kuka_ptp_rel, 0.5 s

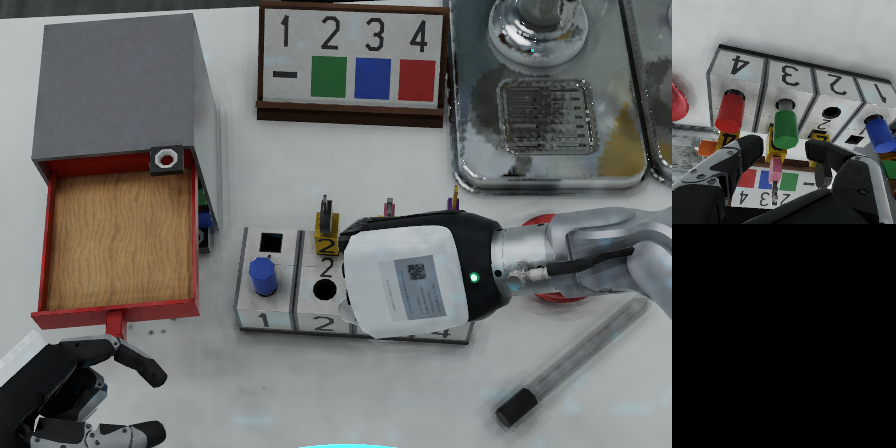R joints -56 -62 54 0 -81 -46 -30, 302 -33 134, 44 8 -90, -18 98 0, 32, tips 11 109 169, 8 162 177, -1 112 105, -22 117 102, -41 128 102. L joints 52 48 34 -35 -24 6 -36, 190 163 166, 4 -96 -27, 95 13 -30, 41, tips 13 106 164, 20 168 177, 17 111 102, 38 117 97, 57 126 94. Camera -18 -4 843, 48 3 -88, 2 -100 -3

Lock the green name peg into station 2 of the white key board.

R: PTP_REL {A1 -1.03, A2 3.34, A3 1.37, A4 4.47, A5 -2.64, A6 0.12, A7 -1.53}
R: GRIP(38.9)
R: SET_thumb({thumb_x 0.0, thumb_y -0.9, thumb_z 0.3})
L: GRIP(47.2)
